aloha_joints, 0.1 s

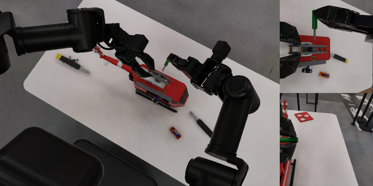R joints -50 -14 22 -50 -81 71 -10, 572 -27 208, 25 69 -68, 4 -70 -71, 12. L joints -63 36 -81 -80 33 20 -45, 495 16 189, 2 -67 -74, -100 -2 -1, 20. Camera 168 -121 1179, 23 13 -97, 49 -87 0
[-1.103, 0.633, -1.421, -1.395, 0.574, 0.352, -0.792, 0.22, -0.881, -0.248, 0.389, -0.868, -1.411, 1.233, -0.170, 0.12]

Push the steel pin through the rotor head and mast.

[-1.103, 0.633, -1.421, -1.395, 0.574, 0.352, -0.792, 0.00, -0.857, -0.251, 0.384, -0.901, -1.435, 1.229, -0.209, 0.00]
